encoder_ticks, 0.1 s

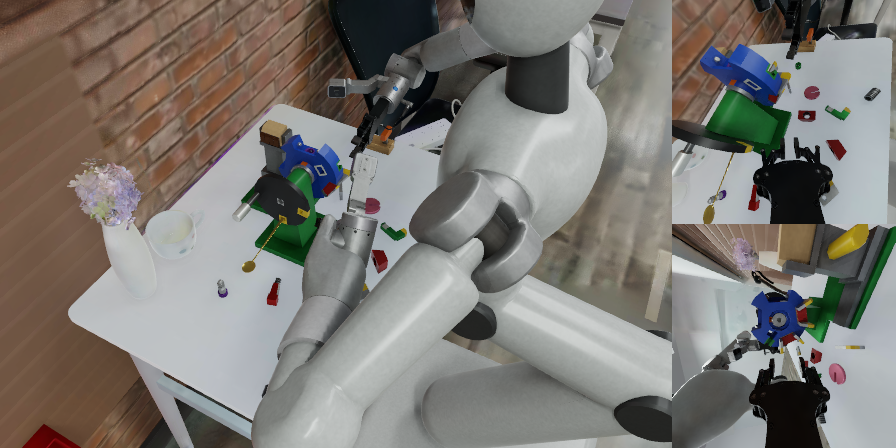R joints 49 63 -84 -70 94 45 72, 364 -198 147, 1 98 -17, 17 -17 -97, 45. L joints -40 55 84 -130 -41 36 14, 305 3 107, 45 -60 -66, -89 -39 -25, 16. Camera -76 710 983, 32 -60 -73, -88 -47 0
2609,2767,1088,1248,3112,2560,2862,45,1591,2668,3005,569,1586,2462,2206,16

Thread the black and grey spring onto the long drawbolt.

2625,2816,1082,1199,3057,2552,2861,44,1604,2753,2942,540,1510,2450,2172,17
